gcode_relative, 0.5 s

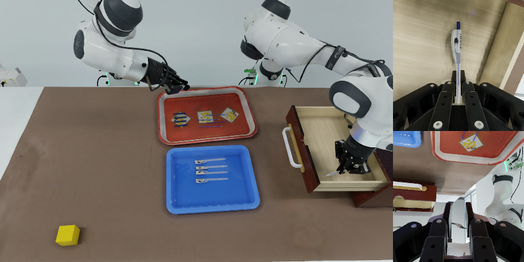R 436 -52 296, -22 75 -62, -96 -28 1, 20. L 688 466 153, 12 4 -99, 96 24 13, 9. Camera 1049 -38 875, -59 3 -81, 2 100 2

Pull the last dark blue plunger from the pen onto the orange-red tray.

T1 G91 G1 X-1.7 Y32.7 Z4.0 A0.1 B-0.3 C-0.3 S19.5
T2 G91 G1 X-11.1 Y-5.2 Z50.6 A-0.5 B2.0 C-8.3 S0.0
